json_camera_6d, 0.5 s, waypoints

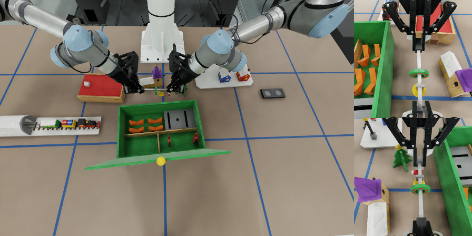R -168 -131 717, 43 35 83, 5 91 -41, 17. L -34 -136 723, -59 36 73, -5 -91 41, 16. Camera 707, 5 -42 -91
{"right": {"position": [-0.168, -0.131, 0.717], "rotation": [0.903, -0.215, -0.373, 0.048, 0.911, -0.411], "gripper": 0.017}, "left": {"position": [-0.034, -0.136, 0.723], "rotation": [-0.808, -0.202, -0.554, -0.050, -0.913, 0.405], "gripper": 0.016}}

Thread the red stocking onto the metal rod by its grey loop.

{"right": {"position": [-0.168, -0.131, 0.717], "rotation": [0.903, -0.217, -0.372, 0.050, 0.910, -0.411], "gripper": 0.000}, "left": {"position": [-0.041, -0.136, 0.722], "rotation": [-0.808, -0.202, -0.554, -0.050, -0.913, 0.406], "gripper": 0.000}}
